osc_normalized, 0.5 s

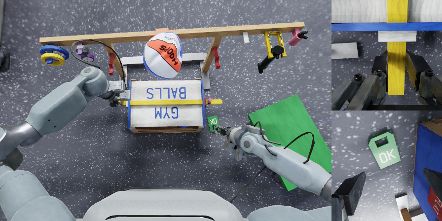R 336 -273 112, 37 19 -91, 6 97 23, 77. L 447 209 169, 0 -16 -99, -100 -2 0, 22. Camera 155 -8 1213, 24 1 -97, 0 -100 -1

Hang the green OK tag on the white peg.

[0.011, 0.008, -0.234, -0.289, -0.240, 0.324, -0.53, 0.000, 0.000, 0.000, 0.000, 0.000, 0.000, 0.83]
